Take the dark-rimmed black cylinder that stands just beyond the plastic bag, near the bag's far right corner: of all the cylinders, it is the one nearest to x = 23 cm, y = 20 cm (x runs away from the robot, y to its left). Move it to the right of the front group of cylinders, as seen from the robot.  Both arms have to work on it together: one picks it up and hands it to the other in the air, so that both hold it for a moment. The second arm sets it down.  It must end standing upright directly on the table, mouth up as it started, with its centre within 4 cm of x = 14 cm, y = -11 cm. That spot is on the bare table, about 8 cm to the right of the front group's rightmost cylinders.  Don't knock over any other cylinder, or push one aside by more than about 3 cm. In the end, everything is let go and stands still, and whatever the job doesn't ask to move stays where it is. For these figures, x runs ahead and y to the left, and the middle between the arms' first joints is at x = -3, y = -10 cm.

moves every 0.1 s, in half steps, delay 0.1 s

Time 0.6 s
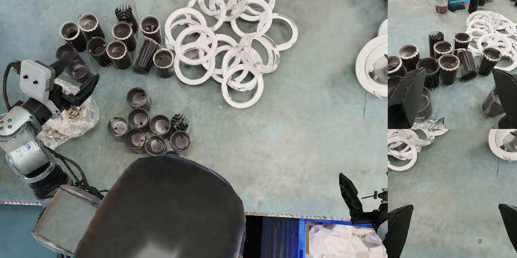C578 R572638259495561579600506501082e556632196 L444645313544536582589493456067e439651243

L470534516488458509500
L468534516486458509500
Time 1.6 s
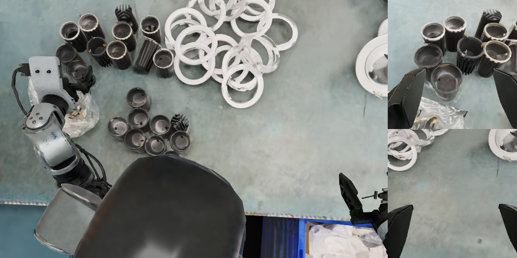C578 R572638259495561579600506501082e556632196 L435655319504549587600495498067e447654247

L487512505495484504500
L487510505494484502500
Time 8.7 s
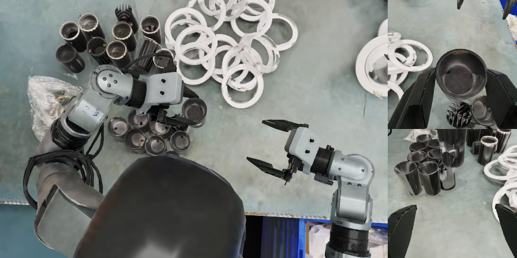C578 R524651276415538537541503591075e557636213 L503645286583554486485497401046e436640269

R453518511503486501500e502496523 L529508481501512504490
R460512507501490502500 L525504486501510502490
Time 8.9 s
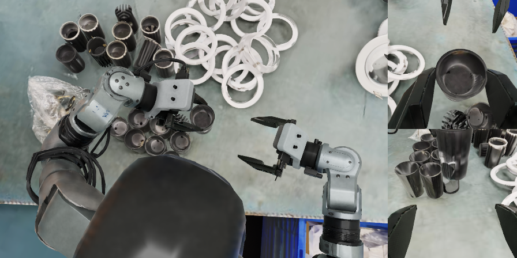C578 R521654277414539533537502593075e557636216 L505646283581555481480496402046e438640270

R462506508501494504500 L522502492503506501490
R469504508503494503500 L518502497503504501490
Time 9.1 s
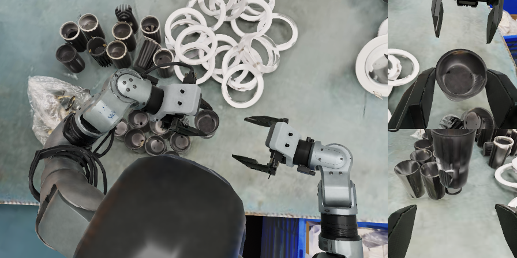C578 R518655277413538532535503593075e557636217 L507646281580556478476495403046e439640271

R475504507 L515502501
R479502506 L513500501504502500490
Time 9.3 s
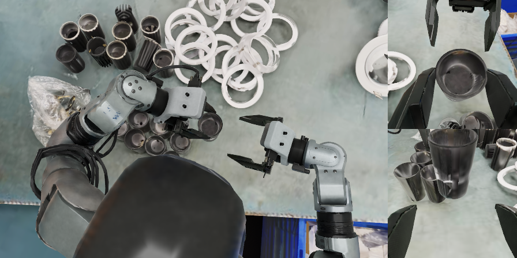C578 R516655278413538531535503594075e556636217 L509647280579557477475495403046e440640272

R481500507 L513498501
R479500508 L514496503504502500490
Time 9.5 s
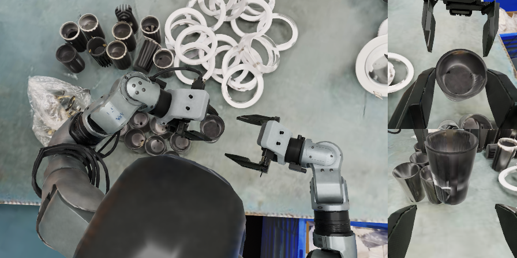C578 R515656278413538531535503594075e556637218 L509648279578557476473495404046e441640272

R479500506502496499500 L514496503
R484500504e504494509 L508496505504500499490
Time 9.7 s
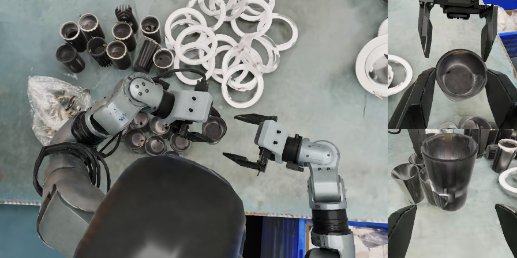C578 R514656278413538531534503594075e555637218 L511648279578558475472496404046e442640273

R488496502e505492509 L505496509
R489494500 L502494512
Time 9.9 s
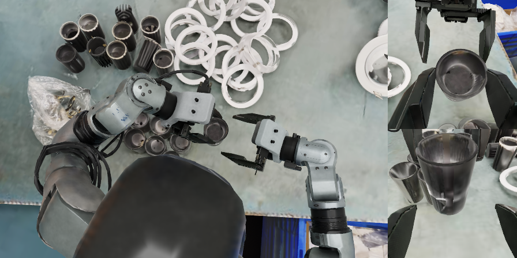C578 R514657279413540531534502594075e556637219 L511648278577558474472495404046e442640273

R490492502 L502494512
R492492501 L502492512
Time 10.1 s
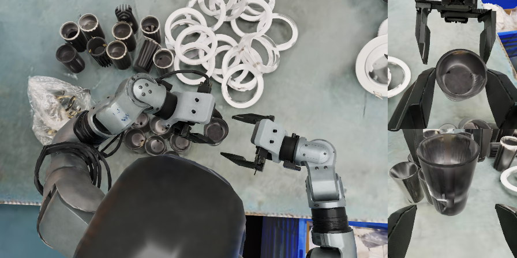C578 R514657278413539530534502594075e556636219 L511648278577558474472495404046e442640273

R493492503 L502492512
R494492502 L502492510
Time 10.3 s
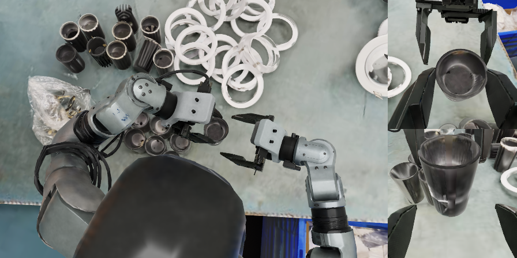C578 R513657279413539530534502594075e556636219 L511648279578558475472496404046e442640273

R494494502 L500494506
R496496500 L501496504
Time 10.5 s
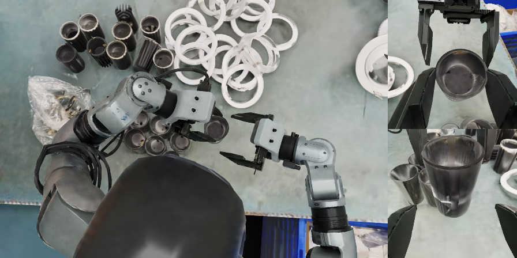C578 R513656279413538530533502594075e556636219 L511648280578558476473497404046e442640273

hold
hold
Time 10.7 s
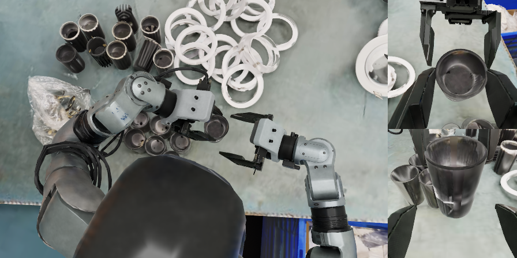C578 R513656279412538530533502594075e556636219 L511647280578557476473497404046e442640273

hold
hold
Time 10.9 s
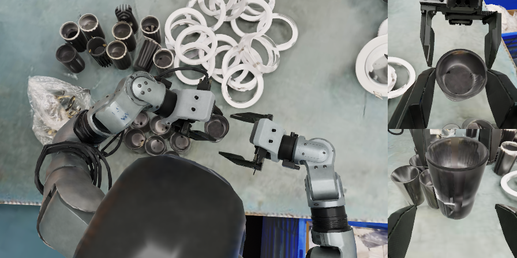C578 R513656279412538530533502594075e556636219 L511647280578557476473497404046e442640273

R490502502
R482504504
R478506504
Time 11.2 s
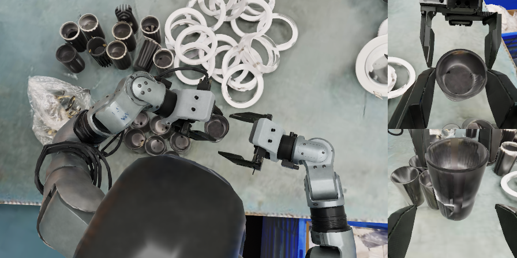C578 R511656279412537530533502594075e556637219 L511647280578557476473497404046e442640273

R488506502
R490506502
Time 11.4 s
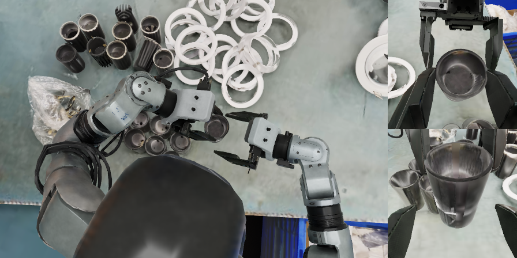C578 R510656279412537530533502594075e555637220 L511647280578557476473497404046e442640273

R491506504
R486506503
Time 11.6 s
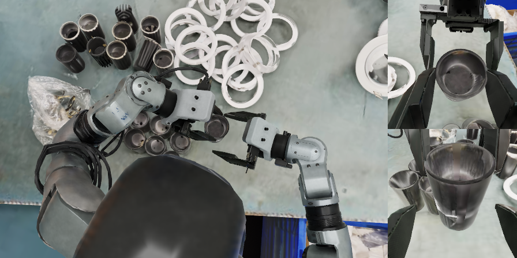C578 R509656280412537530533502594075e555637220 L511647280578557476473497404046e442640273

R486506503
R486506503
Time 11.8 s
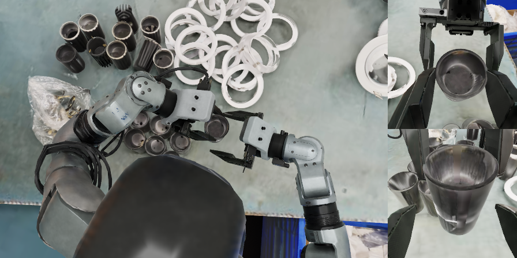C578 R507657280412537530533502594075e554638221 L511647280578557476473497404046e442640273

R492504501
R496504501
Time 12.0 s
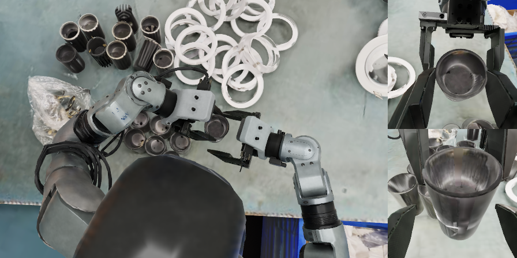C578 R506657280412537530533502594075e554638221 L511647280578557476473497404046e442640273

hold
R500504500
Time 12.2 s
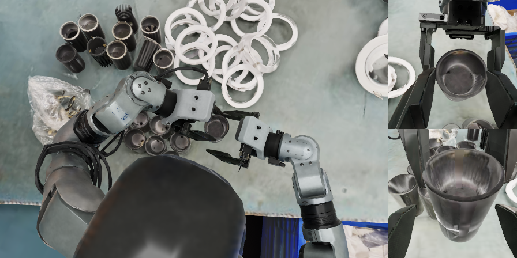C578 R506657280412537530533502594075e554638221 L511647280578557476473497404046e442640273

R502504499
R502504499
hold
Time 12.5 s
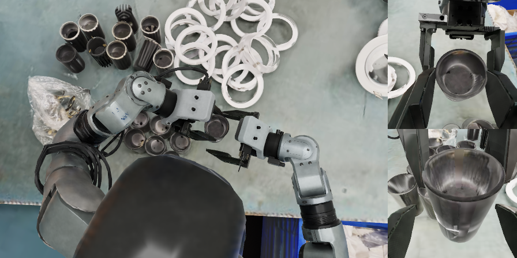C578 R506657280412538530533502594075e554638221 L511647280578557476473497404046e442640273

hold
hold
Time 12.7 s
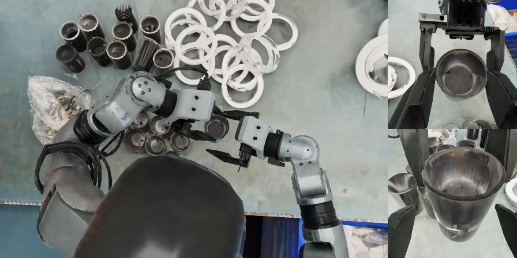C578 R506657280412538530533502594075e554638221 L511647280578557476473497404046e442640273

hold
R500500500500500500460
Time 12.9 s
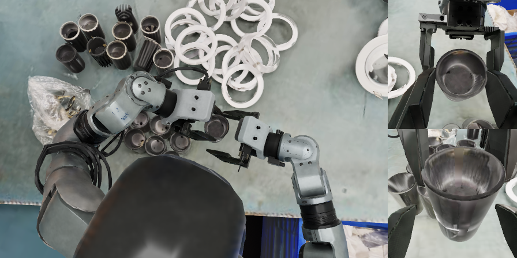C578 R506657280412538530533502594075e554638221 L511647280578557476473497404046e442640273

R500500500500500500460
R500500500500500500469
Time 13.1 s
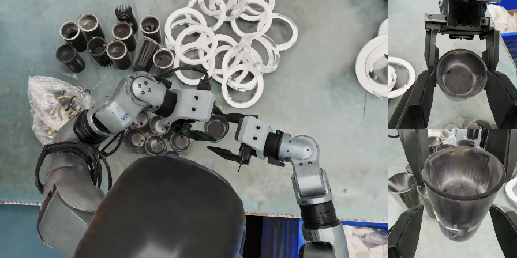C578 R506657281413538531534501594043e554638221 L511647280578557476473497404046e442640273

R499500498498498501488
R499500498498498501488
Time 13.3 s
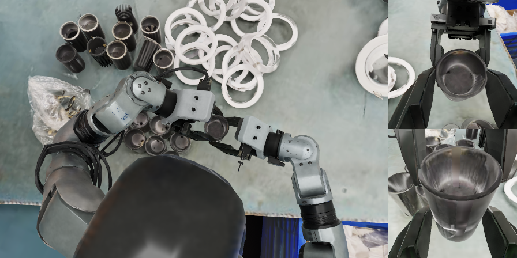C578 R506657281413538531534501594043e554638221 L511647280578557476473497404046e442640273

R499500498498498501488
hold
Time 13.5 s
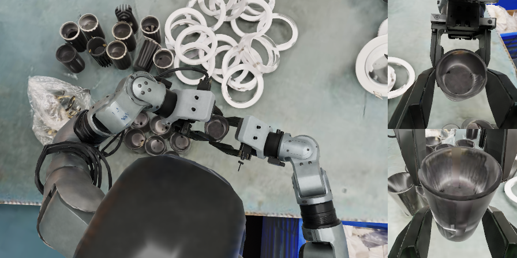C578 R506657281413538530534501594043e554638221 L511647280578557476473497404046e442640273

hold
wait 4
L500500500500500500521
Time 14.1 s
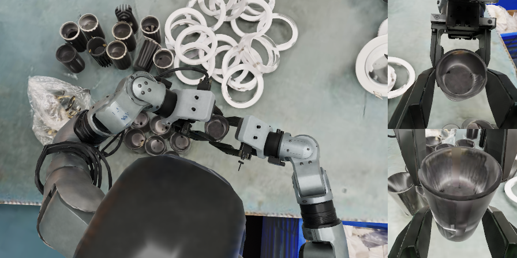C578 R506657281413538530533501594043e554638221 L511647280578557476473497404046e442640273

L500500500500500500521
L498502501498500501515
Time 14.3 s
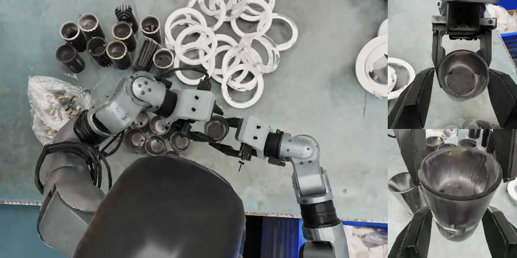C578 R506657279412538527531504595043e554638221 L511647280579557477473498404064e442640273

R502498506
R502498506
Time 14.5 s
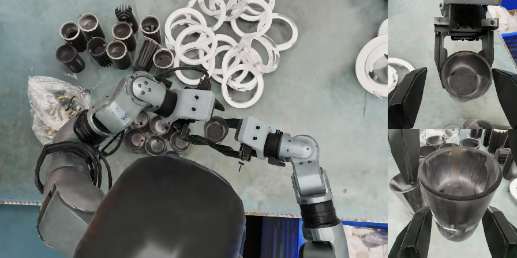C578 R506657280412538528532504595043e554638221 L511647280579557477473498404065e442640273

R501498504
hold
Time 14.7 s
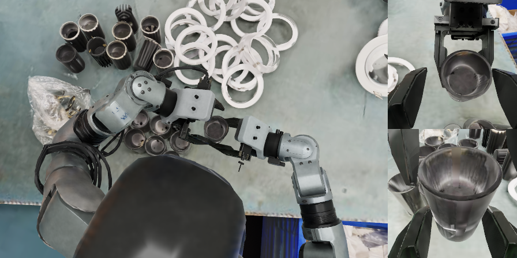C578 R506657280412538529532503595043e554638221 L511647280579557477473498404065e442640273

R503520492502504499490 L478486504
R506538483502508499490 L457470512499498498500
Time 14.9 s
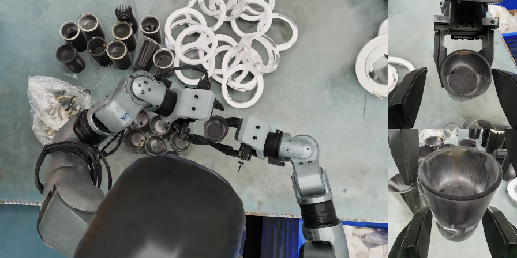C578 R506658280412538529533503594043e554638220 L510647281578558477473497404065e441640273

R503550467501512497490 L439458519498496494500
R495548457501514497490 L435452516498496488500
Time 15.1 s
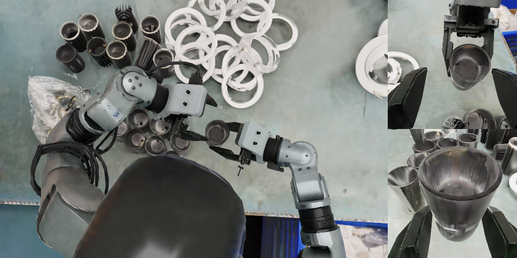C578 R507663277414538533537503593043e553640216 L505644282579557478475497403065e438638272

R491538459501512497490 L444456517498496488500
R488536464504510499490 L453462516500496487500
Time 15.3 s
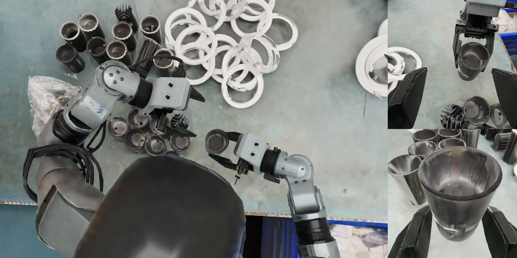C578 R507667273416538537542504591043e552640211 L499641284581555479477496403065e435637271

R488536468504508499490 L460470513500496487500e463484482
R486536469502508499490 L464476512498494490500e463482480
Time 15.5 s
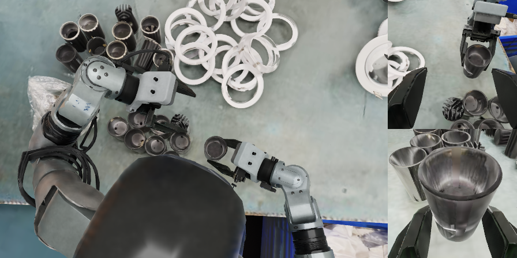C578 R506670271417538541545502589043e550641207 L496638285583552480478496402065e431636269

R488532475502506499490 L473476508498496490500
R489528483 L487482505499498492500
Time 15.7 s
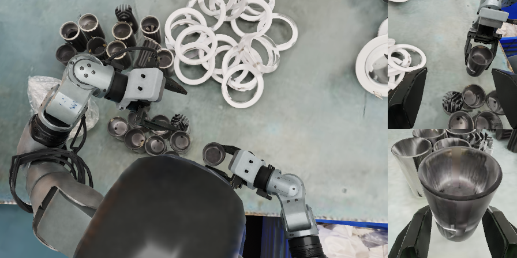C578 R505672269418538543547502588043e549642205 L493636286584550481480497402065e429635268

R491526488 L494492502
R492524490497500499490
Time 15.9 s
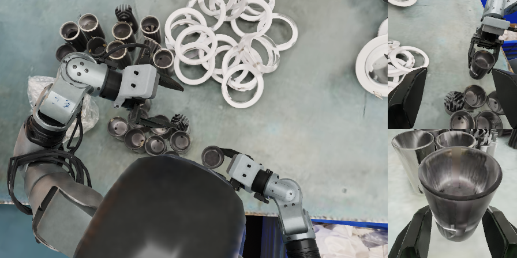C578 R505674268419538544548501588043e548642204 L492635287586548482480497402065e428635267

R493522488 Le486486497
R493520488 Le484484497
